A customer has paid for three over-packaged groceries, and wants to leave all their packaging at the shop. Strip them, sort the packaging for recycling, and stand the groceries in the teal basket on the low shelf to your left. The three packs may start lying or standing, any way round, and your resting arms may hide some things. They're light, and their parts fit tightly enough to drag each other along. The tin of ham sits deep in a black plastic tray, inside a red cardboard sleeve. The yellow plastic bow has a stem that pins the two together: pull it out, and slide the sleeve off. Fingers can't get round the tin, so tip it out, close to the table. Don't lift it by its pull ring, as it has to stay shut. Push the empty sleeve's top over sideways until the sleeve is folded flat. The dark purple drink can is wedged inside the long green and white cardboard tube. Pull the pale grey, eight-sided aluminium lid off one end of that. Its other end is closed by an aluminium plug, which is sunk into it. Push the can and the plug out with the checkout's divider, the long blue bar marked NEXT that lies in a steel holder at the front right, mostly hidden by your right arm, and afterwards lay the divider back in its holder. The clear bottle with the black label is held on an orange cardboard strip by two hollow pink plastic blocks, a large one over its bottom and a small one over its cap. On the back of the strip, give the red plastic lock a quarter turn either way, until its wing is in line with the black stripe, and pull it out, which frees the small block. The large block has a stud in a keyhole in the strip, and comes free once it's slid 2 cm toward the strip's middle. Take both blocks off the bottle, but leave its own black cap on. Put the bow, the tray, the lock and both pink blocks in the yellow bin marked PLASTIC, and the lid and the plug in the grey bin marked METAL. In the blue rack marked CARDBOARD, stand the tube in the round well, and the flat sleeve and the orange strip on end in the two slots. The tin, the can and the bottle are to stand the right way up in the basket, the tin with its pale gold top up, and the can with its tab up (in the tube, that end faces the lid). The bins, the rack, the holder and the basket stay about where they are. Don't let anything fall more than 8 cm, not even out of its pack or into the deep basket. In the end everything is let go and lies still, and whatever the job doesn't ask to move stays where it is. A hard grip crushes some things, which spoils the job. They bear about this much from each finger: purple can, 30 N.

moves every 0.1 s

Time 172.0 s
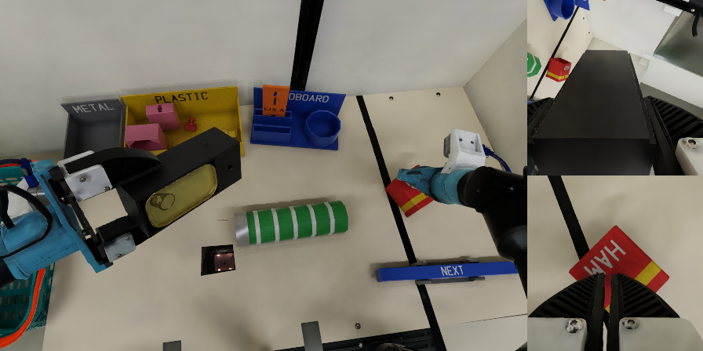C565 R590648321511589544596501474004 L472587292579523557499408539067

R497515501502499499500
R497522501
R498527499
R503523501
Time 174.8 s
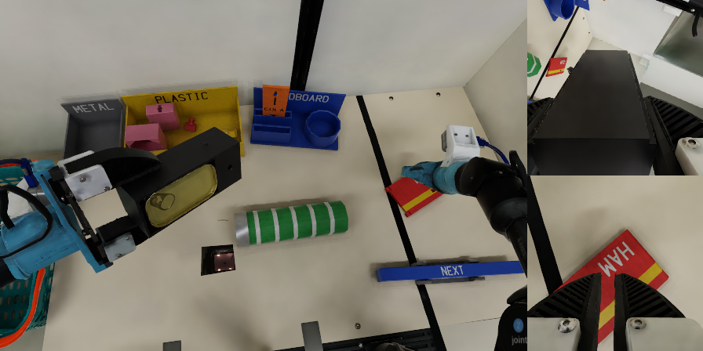C565 R598656328516589542598489485013 L472587292579523557499408539067

R484502489487467482513
R487502489487467481520
R488502489487466481514
R490504487486467481520
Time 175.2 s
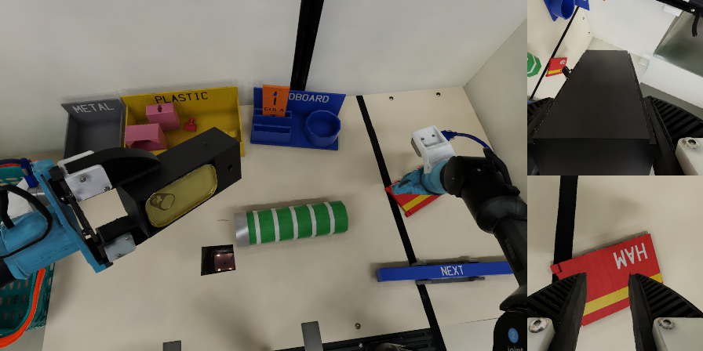C565 R593656326519591537592470525037 L472587292579523557499408539067

R491505486486467481514
R493506485485467481519
R494506485485467481513
R496505485485467480519
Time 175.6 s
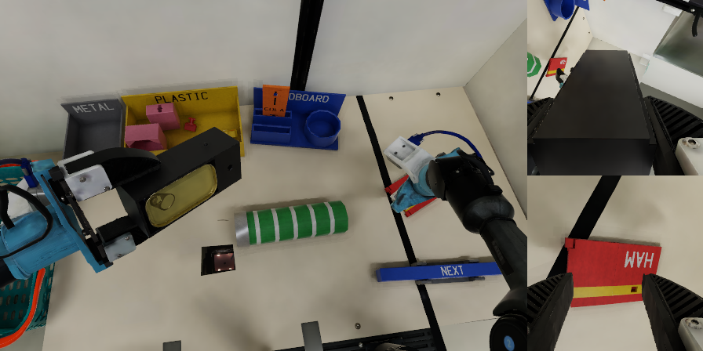C565 R591656323525591533568459561061 L472587292579523557499408539067

R497504486485467480514
R499504487484468480519
R500504488484468480513
R501504489484468480516
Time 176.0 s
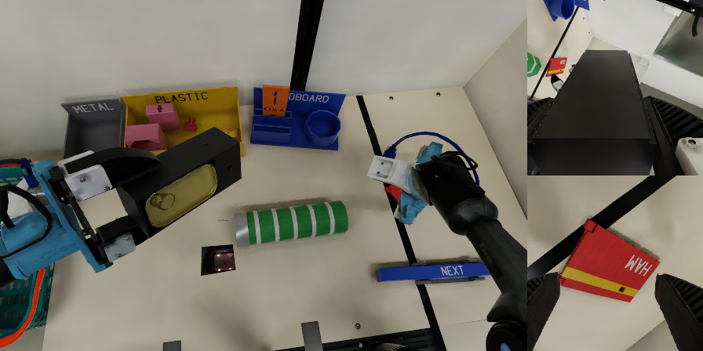C565 R589656321533590530531460586084 L472587292579523557499408539067

R502505489484468479510
R503504490483468479506
R503504491483469479500
R503504492483470479500
